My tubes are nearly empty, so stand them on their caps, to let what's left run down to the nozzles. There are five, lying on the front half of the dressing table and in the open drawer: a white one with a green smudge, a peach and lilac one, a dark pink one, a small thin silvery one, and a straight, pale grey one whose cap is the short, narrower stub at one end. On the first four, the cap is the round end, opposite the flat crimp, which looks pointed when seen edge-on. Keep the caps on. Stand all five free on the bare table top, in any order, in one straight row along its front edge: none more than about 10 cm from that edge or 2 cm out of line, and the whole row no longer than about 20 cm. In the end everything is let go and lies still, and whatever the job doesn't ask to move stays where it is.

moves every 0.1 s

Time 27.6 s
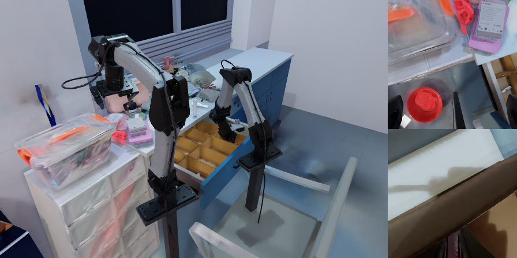C532 R557713543540591510543491410014 L430600453476589538582498557098

R501469495496523511490
R499463494496523513490
R496457492495520516490
R495453489494516519490
R493449486494510521490
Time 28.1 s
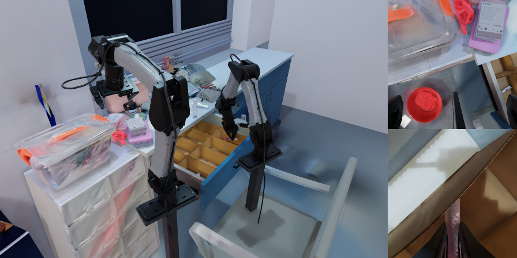C532 R556701544523597498519494402014 L430600453476589538582498557098

R492447484494506523490
R493463482494502517490
R495478482493500511490
R497491482493498505490
R499494484495498503490
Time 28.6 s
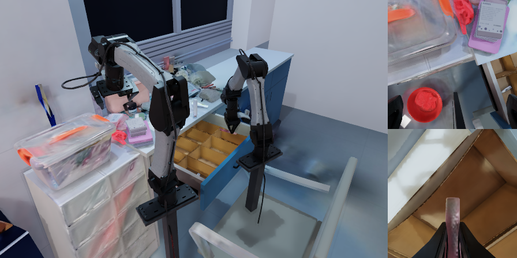C532 R554691543507600495515494401014 L430600453476589538582498557098

R501494488496499502490
R501494489497499501490
R501493493
R501493497
R501495500
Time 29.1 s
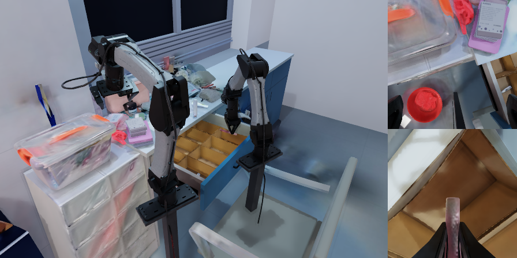C532 R554690540506600492516491402014 L430600453476589538582498557098

R501498500
hold
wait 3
R494487505500501505490
R488474509500501510490
R477464516500501518490
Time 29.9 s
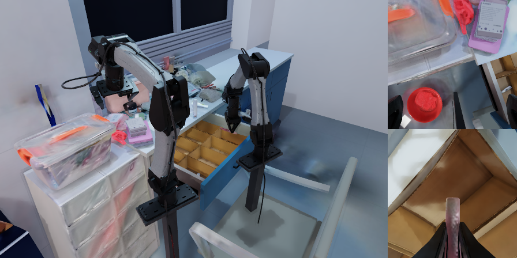C532 R553686540501600491515491402014 L430600453476589538582498557098

R469459522501502523490
R464463522499501527490
R462469517497501528490
R461473516497501529490
R460477515496501529490
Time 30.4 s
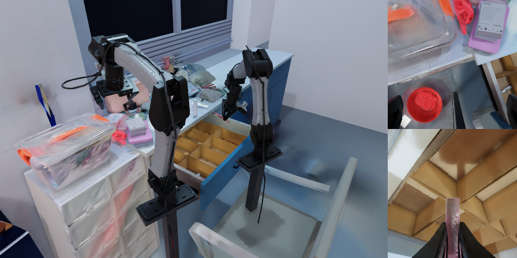C532 R542672549470595494514498401014 L430600453476589538582498557098

R460480516496501530490
R460483518496501530490
R460486518496501531490
R459486520496501531490
R457485523497501532490
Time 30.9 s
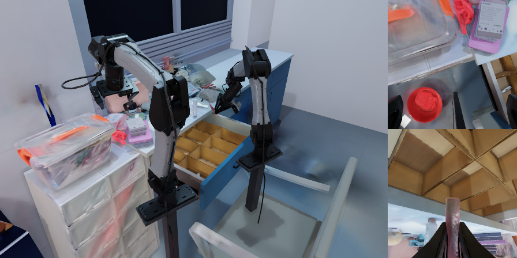C532 R531666554443582492512498401014 L430600453476589538582498557098

R455484527498502532490
R453485529499503532490
R452486530499503532490
R462490525499502525490
R463495523500500522490
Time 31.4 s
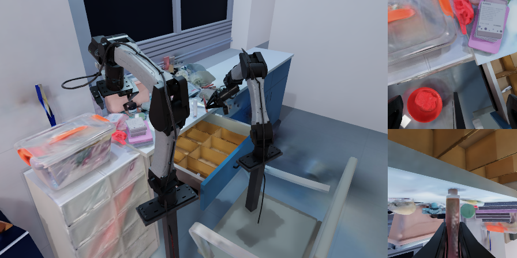C532 R518662563419558494508500400014 L430600453476589538582498557098

R465499520500500520490
R466503520500500519490
R470504517500500516490
R477507513501499513490
R483507509501498509490
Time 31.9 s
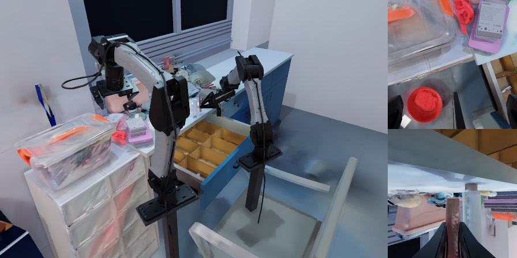C532 R510663568412546495506500400014 L430600453476589538582498557098

R487509506501498507490
R489509503500498506490
R490510503501498506490
R490511501500498505490
R491514500500498505490
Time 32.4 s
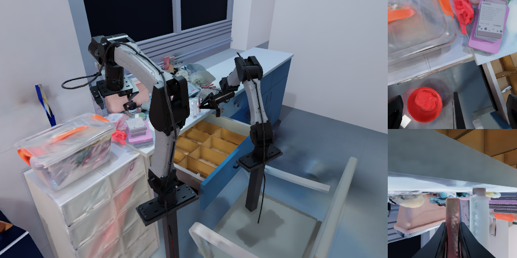C532 R510665570411545496505501400014 L430600453476589538582498557098

R491514498499498504490
R491512498498497504490
R491510498498497504490
R491508498499497504490
R491505499500497505490
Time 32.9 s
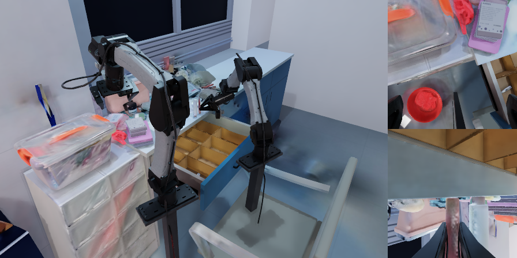C532 R509667570411545496505500400014 L430600453476589538582498557098

R491504499500497505490
R492504500500498504490
R494503501
R497503501
R499503501
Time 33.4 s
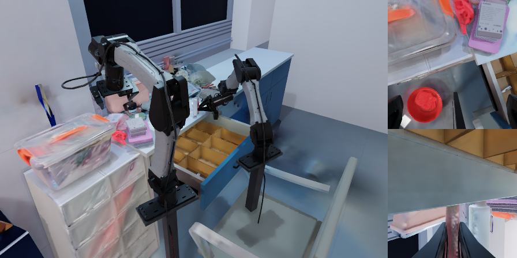C532 R507668569409540493508501400014 L430600453476589538582498557098

R501503501
R501503501
R501503500
R501503500
R501503500
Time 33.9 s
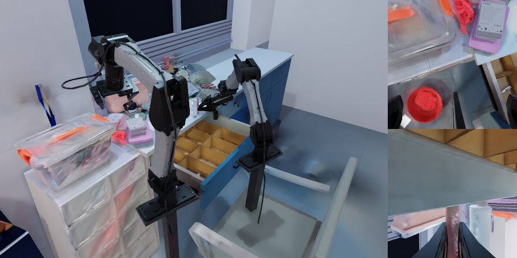C532 R507668569409540494507501400014 L430600453476589538582498557098

R501503500
R501502500
R501503500
R501502500
R501502500
R500501500
R500500500500500499514
R500498500500500499508
R500498500500500499514
R499495499500500501505
R499493499
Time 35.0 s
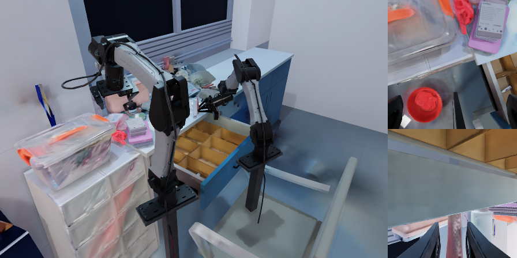C532 R507669570410543495506501400028 L430600453476589538582498557098

R499493498
R499493498
R498493498
R510490499
R522488500
R536473499
R547456500
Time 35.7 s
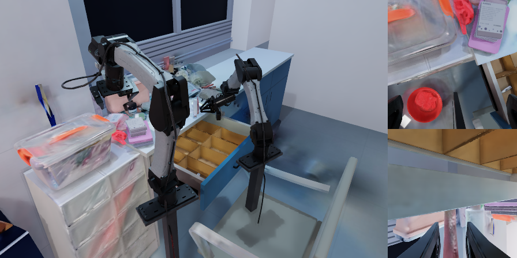C532 R513669569410543494506498400028 L430600453476589538582498557098

R547436497503497501500
R540421490505494499500
R523432486505493500506
R516433475507490496506
R512437465507487491500
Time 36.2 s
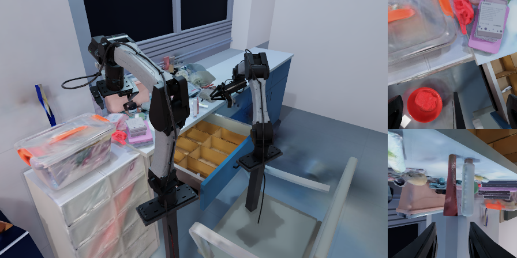C532 R526649569411546492511504401033 L430600453476589538582498557098

R499439458509485486500
R486440452513483484500
R472456452512483484500
R467474457511484485500
R474490469509488486500
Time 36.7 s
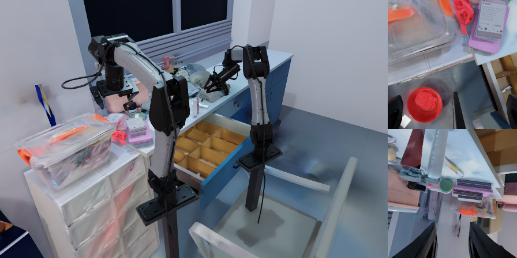C532 R515633554423562482534515407033 L430600453476589538582498557098

R477501477508490486506
R475503481510491486506
R477501485511492488500
R473501487512491488500
R473502489513491488500
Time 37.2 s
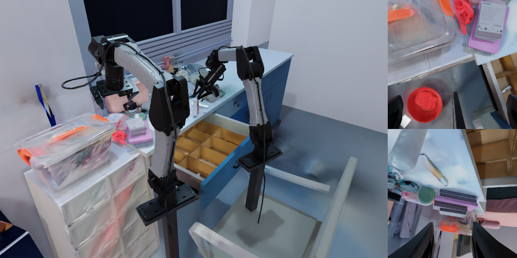C532 R503638545438575476551516415039 L430600453476589538582498557098

R476501493513493489500
R473504496513492489500
R471509499513492489500
R473511502512492489500
R472518501511492488505
